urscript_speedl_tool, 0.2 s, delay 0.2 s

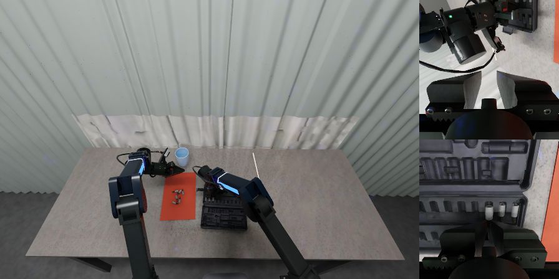R 22 987 477, 1 99 12, -100 0 6, 6. L -133 792 507, 86 46 21, -51 82 28, 22. Camera 1016, 0 74 67, 100 0 0

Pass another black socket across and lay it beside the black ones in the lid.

speedl(in_tool([0.001, -0.001, -0.009, 0.00, -0.02, 0.00]), a=5) # right
rq_move(190) # right
speedl(in_tool([0.000, 0.000, 0.000, 0.00, 0.00, 0.00]), a=5) # left
rq_move(189) # left
